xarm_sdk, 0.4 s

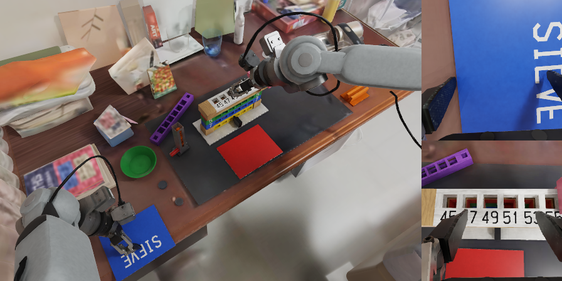R 704 -16 182, 56 8 -83, 15 -99 0, 75. L 492 437 7, -6 -26 -96, -99 -11 9, 93. Camera 231 308 814, 47 -22 -86, -44 -90 -1
right.set_servo_cartesian([704.4, -16.1, 181.7, -179.9, -34.2, 8.3])
right.set_gripper_position(635)
left.set_servo_cartesian([492.3, 436.6, 6.9, 174.5, -14.8, -82.4])
left.set_gripper_position(786)

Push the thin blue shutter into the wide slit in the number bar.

right.set_servo_cartesian([706.3, -16.0, 186.4, -179.6, -34.6, 8.1])
right.set_gripper_position(639)
left.set_servo_cartesian([478.1, 434.8, 5.8, 174.3, -14.7, -82.4])
left.set_gripper_position(781)
